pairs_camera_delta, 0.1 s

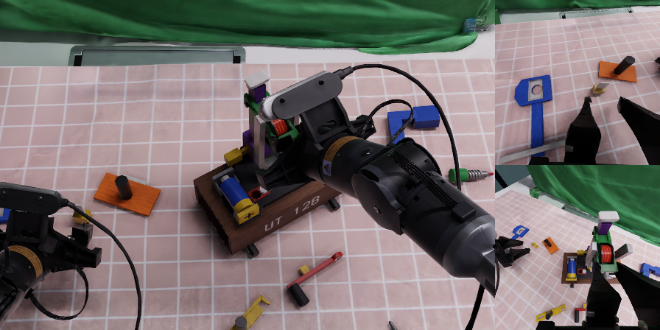R 50 -30 774, -37 -20 91, 86 -45 25, 32. L -248 87 888, 14 -25 96, 98 16 -10, 47. Camera 861, 0 -49 -87

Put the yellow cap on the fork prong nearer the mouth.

R: grip=-3 | L: position x=+5 y=-7 z=+16 rotation rx=+0.3 ry=+0.2 rz=+0.2 grip=+1
